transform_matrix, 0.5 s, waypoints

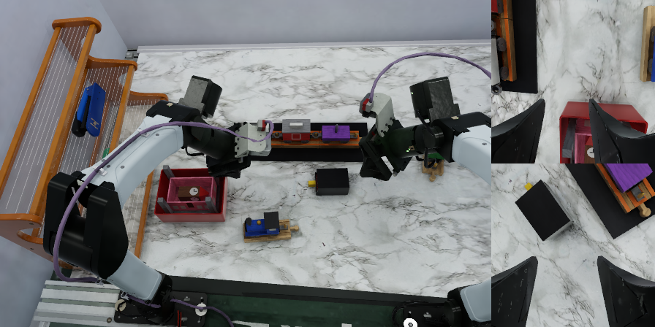R 312 -146 102, 27 63 -72, 84 -53 -15, 67. L 303 147 103, 12 -56 -82, -99 -6 -11, 47. Camera -128 5 865, 49 14 -86, 8 -99 -12
right matrix: 0.474 0.838 0.272 0.312 0.566 -0.526 0.635 -0.146 0.675 -0.146 -0.723 0.102; gripper: 0.067
left matrix: -0.014 -0.992 0.123 0.303 -0.828 -0.058 -0.558 0.147 0.561 -0.110 -0.820 0.103; gripper: 0.047

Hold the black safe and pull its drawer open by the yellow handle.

right matrix: 0.013 1.000 -0.020 0.297 0.385 0.013 0.923 -0.139 0.923 -0.020 -0.384 0.066; gripper: 0.075
left matrix: 0.022 -1.000 0.015 0.299 -0.642 -0.026 -0.766 0.019 0.766 0.008 -0.643 0.070; gripper: 0.034
